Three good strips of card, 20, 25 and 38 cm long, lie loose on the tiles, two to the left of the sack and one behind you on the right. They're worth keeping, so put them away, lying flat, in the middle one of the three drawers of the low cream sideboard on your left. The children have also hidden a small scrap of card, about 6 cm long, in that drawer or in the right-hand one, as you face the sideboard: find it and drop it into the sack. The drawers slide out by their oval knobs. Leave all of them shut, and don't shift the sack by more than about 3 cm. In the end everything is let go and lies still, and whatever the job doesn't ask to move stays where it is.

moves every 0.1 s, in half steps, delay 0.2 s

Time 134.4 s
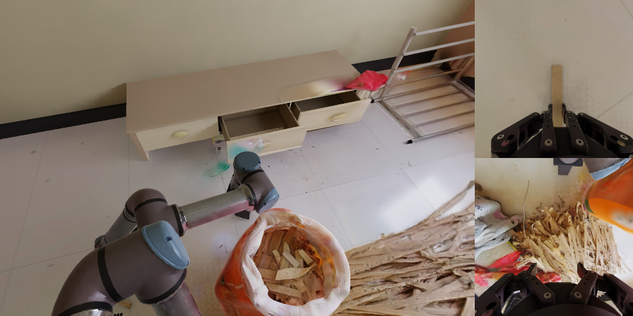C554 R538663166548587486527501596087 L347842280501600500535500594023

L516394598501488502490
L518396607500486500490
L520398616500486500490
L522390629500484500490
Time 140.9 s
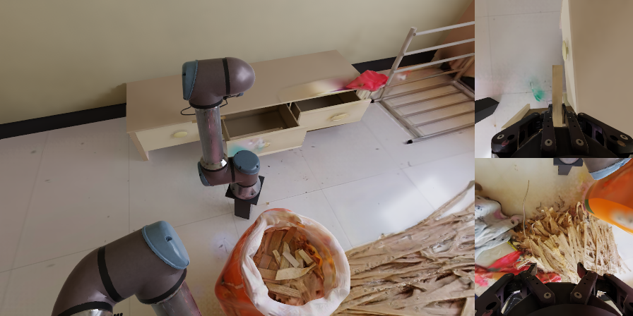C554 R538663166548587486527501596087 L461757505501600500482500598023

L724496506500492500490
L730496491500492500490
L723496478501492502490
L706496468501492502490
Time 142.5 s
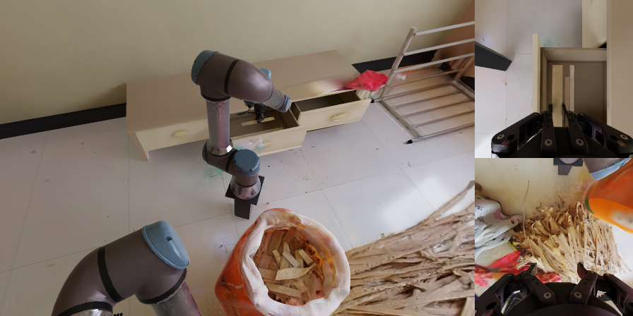C554 R538663166548587486527501596087 L531756498500600500474500597023

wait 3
L502510506
L509540521
L521584542
L532636559
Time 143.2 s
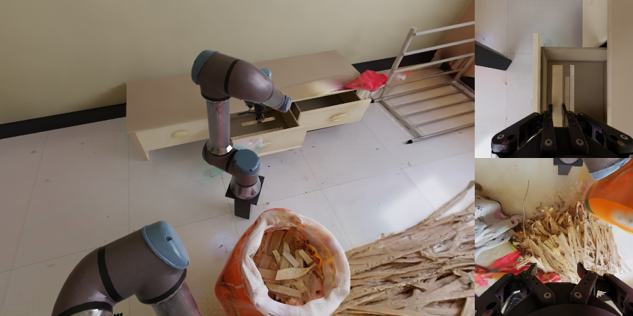C554 R538663166548587486527501596087 L531756499500600500474500596023

L538684569
L536722566
L530746556
L519746539
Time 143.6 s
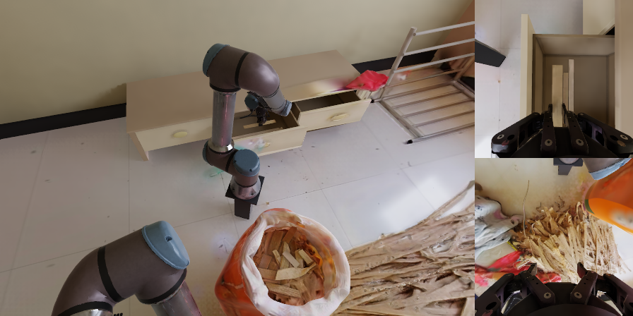C554 R538663166548587486527501596087 L535770505500600500474500596023

L509724524
L503678510
L498620504
L497572500
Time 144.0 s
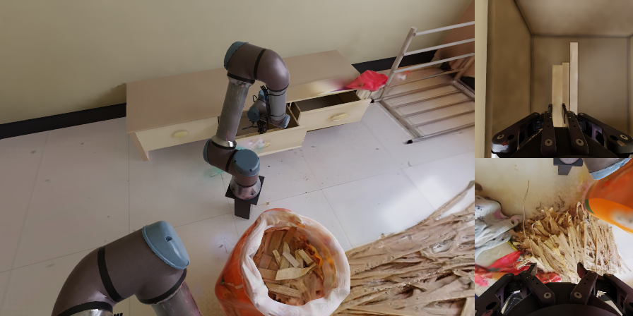C554 R538663166548587486527501596087 L538798510500600500474500596023

L497538500
L497520500
L497510500
L498506501
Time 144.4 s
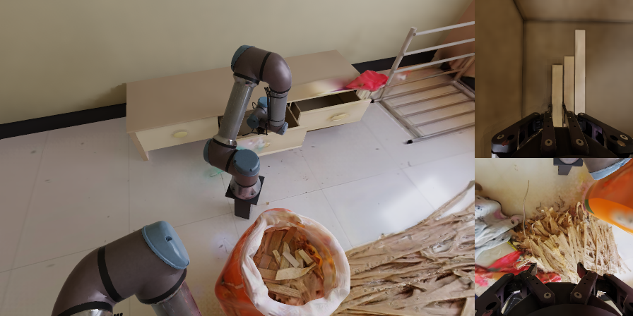C554 R538663166548587486527501596087 L538809510500600500474500596023

hold
hold
hold
hold
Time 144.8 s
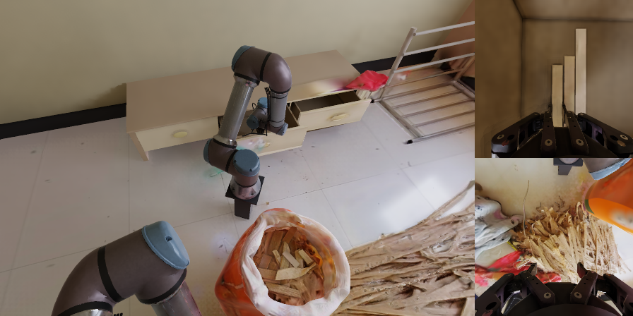C554 R538663166548587486527501596087 L538810510500600500474500596023

hold
L500498500500500500514
L500498500500500500507
L500498500500500500507
L500498500500500500507
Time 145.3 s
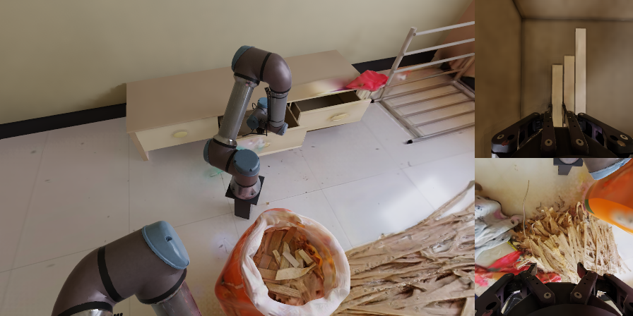C554 R538663166548587486527501596087 L538810511500600500474500596023

L500498500500500500507
L500498500500500500495
hold
hold
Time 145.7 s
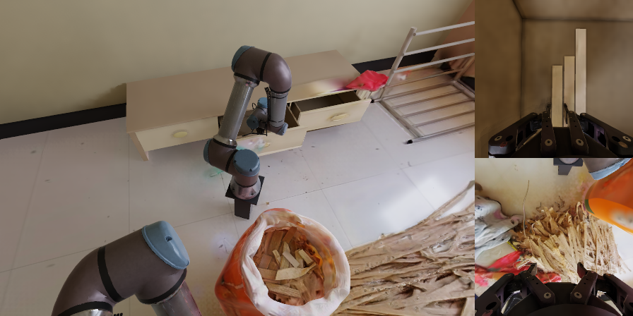C554 R538663166548587486527501596087 L538810510500600500474500596029

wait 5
L500484500
L500468500
L500424500502502506500
L500384500506502511500
L501352494510504518500
L501332489512506524500
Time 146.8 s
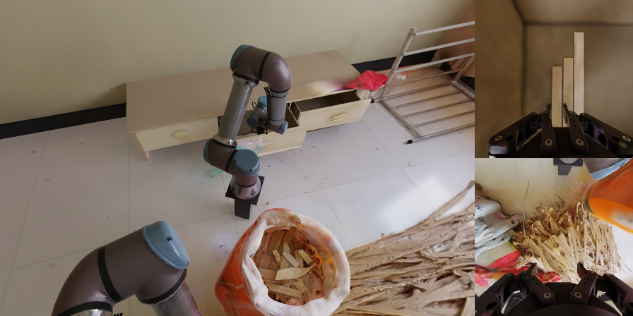C554 R538663166548587486527501596087 L538806511499600500474500597029

L501324473514508527517
L503322459514508530517
L501364463511506522532
L503372446512506524532
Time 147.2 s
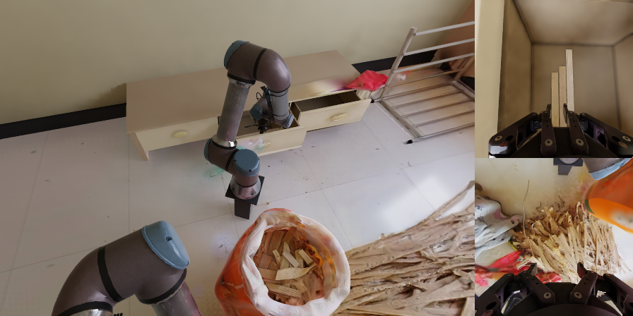C554 R538663166548587486527501596087 L538787509491599505476493597029

L504376429512506524526
L508374406513508525527
L510372386513508528522
L510376370514508530524
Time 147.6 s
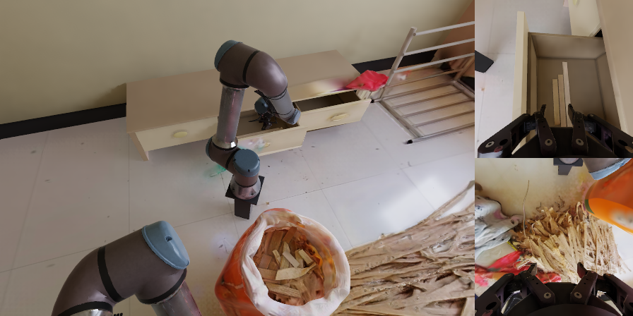C554 R538663166548587486527501596087 L538771503480598510480486597056

L510380363514508530524
L510382357514508530522
L507412391512506524515
L505412390510506525510
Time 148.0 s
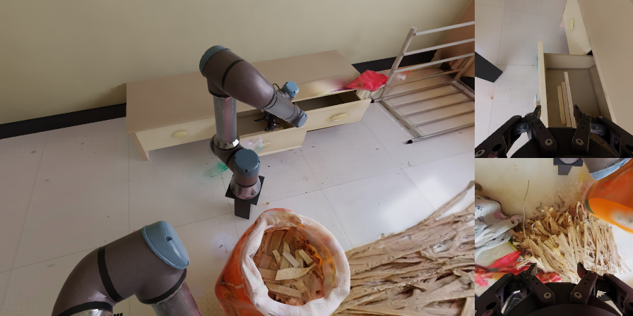C554 R538663166548587486527501596087 L540755488469594516485479597075

L505420398509506524500
L506418397509506524500
L506436422508504516500
L504456448506504511500
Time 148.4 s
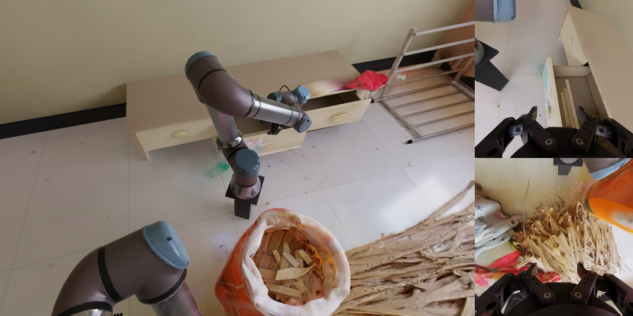C554 R538663166548587486527501596087 L540745475460589520490474596087

L502474470504502505500
L501486486
L502494493
L503496497
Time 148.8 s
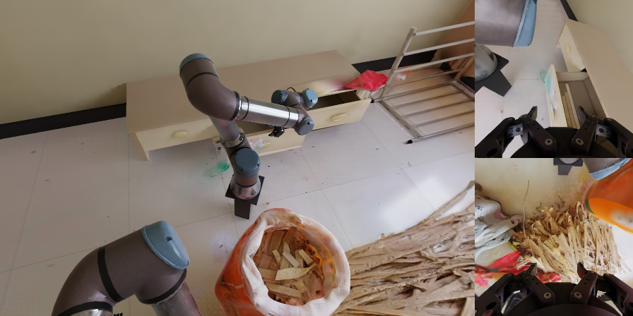C554 R538663166548587486527501596087 L541738467455586523493471595087

hold
hold
hold
hold
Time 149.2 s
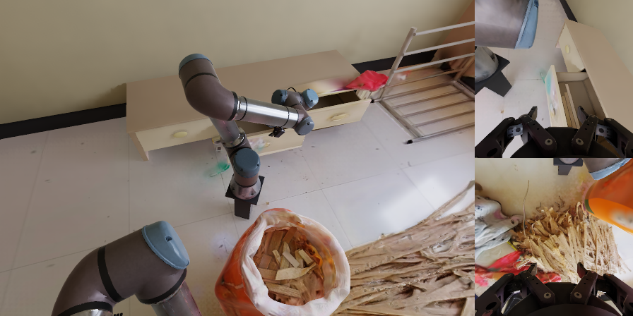C554 R538663166548587486527501596087 L541738466455586524494470595087

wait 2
L503510500500500503500
L513530500501500507500
L526562500502502512500
L539602497502502519500
L543640493505504525500
L540672486507504531500
L528696480509506534500
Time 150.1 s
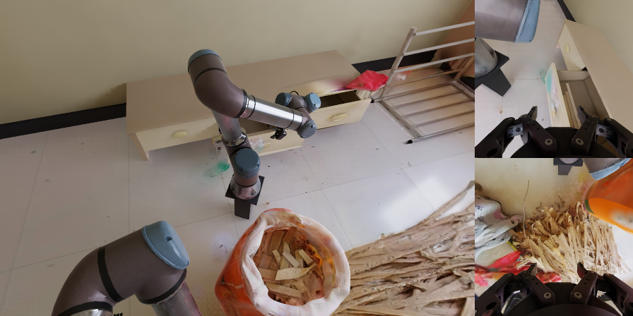C554 R538663166548587486527501596087 L544744466452584524495470595087

L508708472511506535500
L486706470513508535500
L468694470514508533500
L453670471512508531500
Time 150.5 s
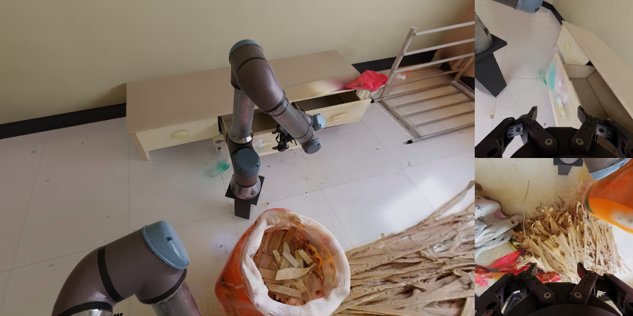C554 R538663166548587486527501596087 L549763465443578527500467594087

L448638478512508527500
L455600483509506521500
L466564489507504512500
L478536495505502509500
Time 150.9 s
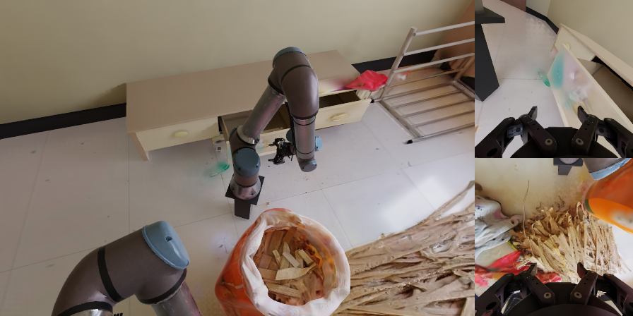C554 R538663166548587486527501596087 L545787461434567533509463592087

L487518497
L493508498
L497504500
hold
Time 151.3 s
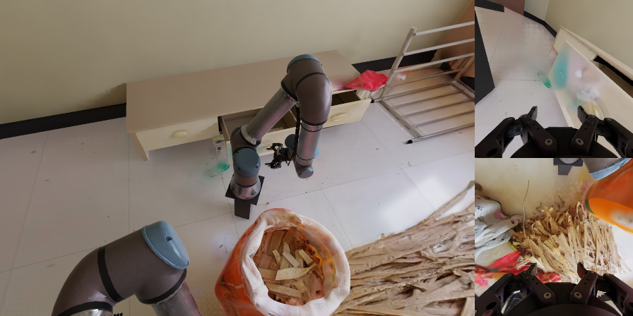C554 R538663166548587486527501596087 L542793460431563536511461591087

hold
hold
hold
L496498511
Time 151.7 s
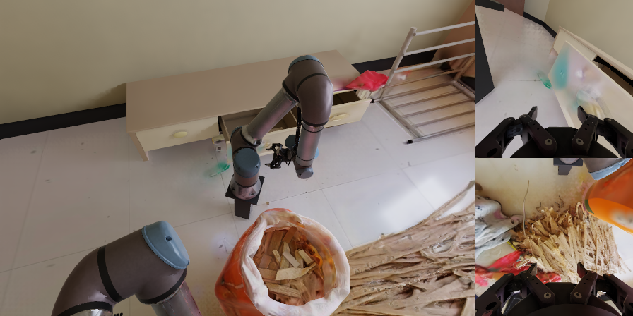C554 R538663166548587486527501596087 L541794460431563536512461591087

L493498523
L491498530
L490500532
L491500530
L492500528
L493500526
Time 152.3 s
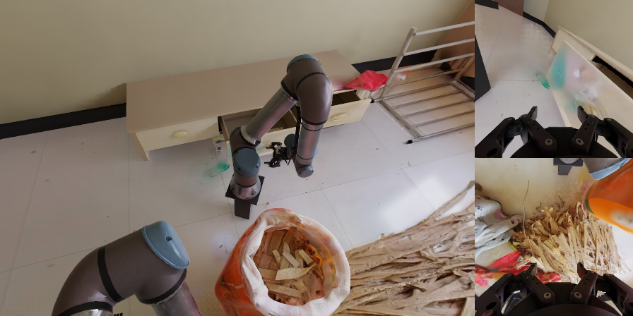C554 R538663166548587486527501596087 L541794463431563536512461591087

L491500530
L489500537
L487500541
L485500545
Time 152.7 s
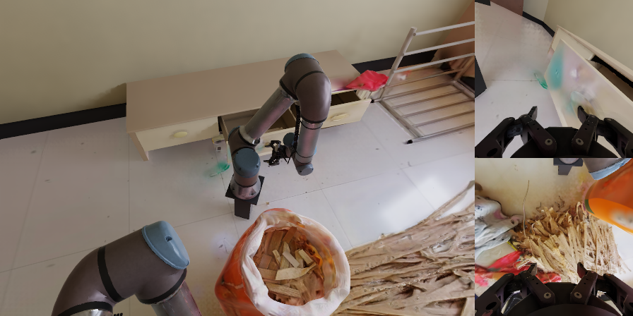C554 R538663166548587486527501596087 L540794466431563536512461591087

L485500548
L485500548
L485500548
L486500543
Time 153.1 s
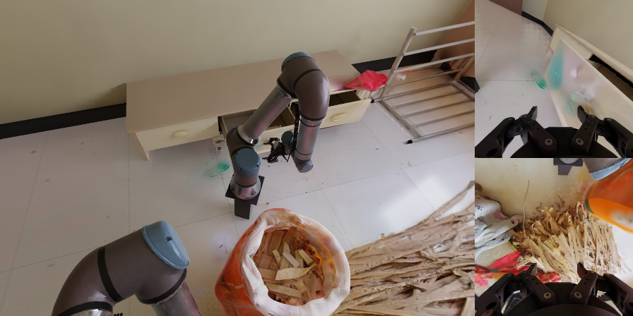C554 R538663166548587486527501596087 L538794471431563536512461591087

L486500543
L487500544
L485500545
L487500547
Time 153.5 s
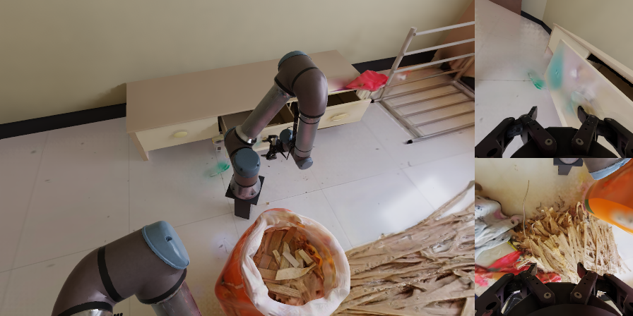C554 R538663166548587486527501596087 L537794477431563536512461591087

L485500548
L485500548
L485500548
L487500544
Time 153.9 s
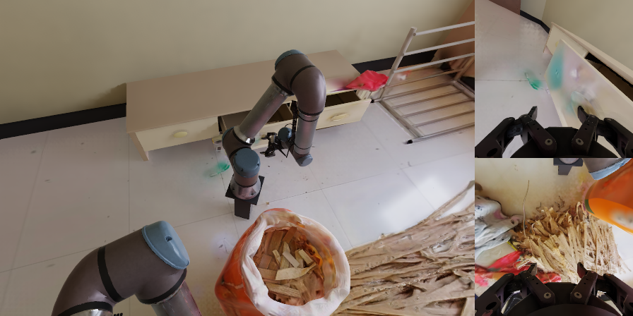C554 R538663166548587486527501596087 L535794482431563536512461591087

L487500544
L487500544
L487500544
L487500547
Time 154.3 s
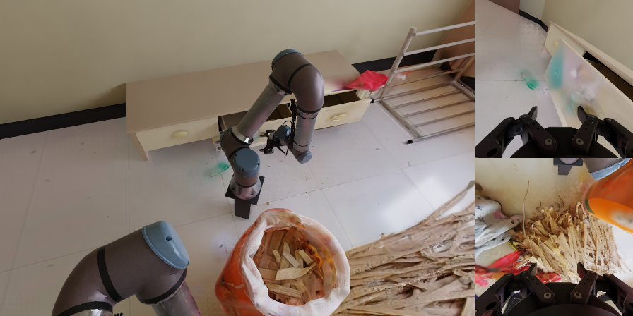C554 R538663166548587486527501596087 L534794488431563536512461591087

L487500547
L485498548
L486498550
L487498544
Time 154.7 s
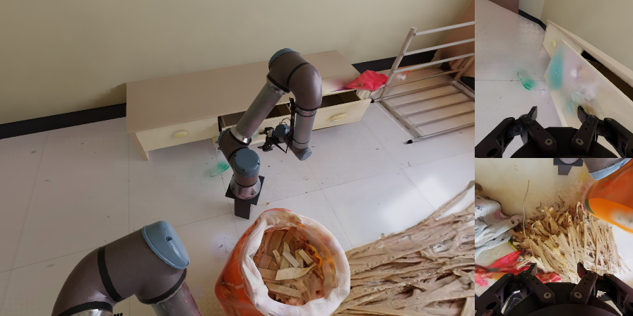C554 R538663166548587486527501596087 L532794493431563536512461591087

L487500544
L487500544
L485500545
L487500547
